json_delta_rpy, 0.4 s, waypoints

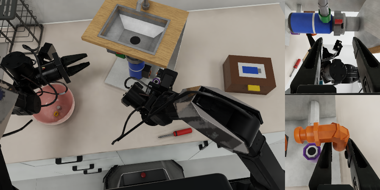R 391 -113 88, 76 -44 -47, -53 -84 -7, 17. L 451 149 193, 31 -95 -3, 2 -2 100, 37. Camera 54 20 763, 41 -6 -91, -14 -99 0

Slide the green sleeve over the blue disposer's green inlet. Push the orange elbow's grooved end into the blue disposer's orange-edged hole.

{"right": {"position": {"x": 9.3, "y": 10.7, "z": -4.7}, "rotation": {"roll": -3.4, "pitch": -3.5, "yaw": -0.4}, "grip": 0.02}, "left": {"position": {"x": -0.1, "y": 0.1, "z": -0.2}, "rotation": {"roll": 0.0, "pitch": 0.2, "yaw": 0.1}}}
